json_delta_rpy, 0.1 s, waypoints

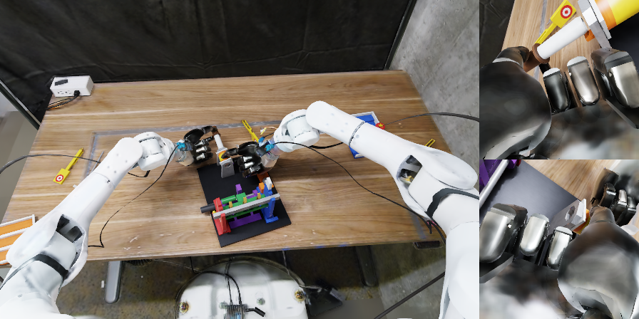R 567 28 79, 3 97 -26, -5 26 96, 31, tips -19 -145 239, -18 -188 241, 3 -143 142, 23 -147 143, 40 -148 124. L 680 56 80, 47 -88 0, -2 -1 -100, 18, tips -41 153 230, -41 180 230, -19 151 138, 1 153 133, 18 163 120. Camera 34 36 875, 55 -5 -83, -10 -100 0

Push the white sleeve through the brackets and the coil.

{"right": {"position": {"x": 0.6, "y": 0.4, "z": -0.6}, "rotation": {"roll": -0.2, "pitch": 0.9, "yaw": 0.3}, "grip": 0.00, "thumb": {"thumb_x": -0.4, "thumb_y": 0.9, "thumb_z": 0.2}, "middle": {"middle_x": -0.1, "middle_y": -0.1, "middle_z": -0.1}, "ring": {"ring_x": 0.0, "ring_y": 0.0, "ring_z": 0.1}}, "left": {"position": {"x": -9.7, "y": -2.7, "z": -0.4}, "rotation": {"roll": 0.0, "pitch": 0.0, "yaw": -0.1}, "grip": 0.00, "thumb": {"thumb_x": -0.4, "thumb_y": -0.8, "thumb_z": 0.3}, "middle": {"middle_x": 0.0, "middle_y": -0.1, "middle_z": 0.1}}}
